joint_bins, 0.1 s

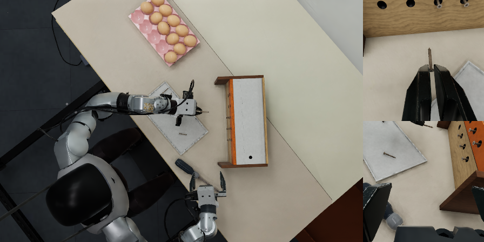R joints -7 -48 -10 -16 23 23 56, 282 -163 113, 50 71 -49, 85 -50 16, 82. L joints -46 34 -30 1 -45 47 -2, 382 27 61, 65 -54 -54, -63 -77 2, 5. Camera 288 -3 1221, 2 3 -100, 83 -56 0

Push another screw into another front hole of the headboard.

128 128 128 128 128 128 128 255 123 123 127 136 130 126 129 0
